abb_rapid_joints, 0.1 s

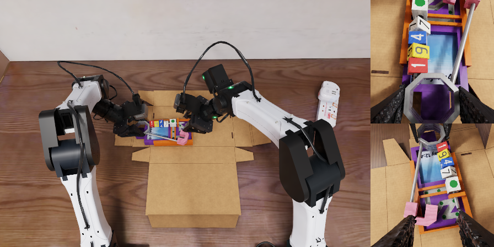R joints 26 119 92 -38 -33 -49, 395 41 106, 7 63 -77, 99 -13 -1, 43. L joints 7 133 101 -69 42 98, 412 197 47, -5 -67 -75, -100 -3 9, 52. Camera -13 41 818, 50 1 -87, 0 -100 -1
T_ROB_R: MoveAbsJ [26.5,118.9,91.7,-38.4,-33.0,-49.3], vmax, fine, tool0;
T_ROB_R: g_MoveTo 43.3;
T_ROB_L: MoveAbsJ [6.8,132.7,100.5,-69.2,41.8,97.9], vmax, fine, tool0;
T_ROB_L: g_MoveTo 51.9;

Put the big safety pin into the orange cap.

T_ROB_R: g_MoveTo 44.1;
T_ROB_L: MoveAbsJ [6.5,132.8,100.3,-69.0,42.2,98.1], vmax, fine, tool0;
T_ROB_L: g_MoveTo 10.8;
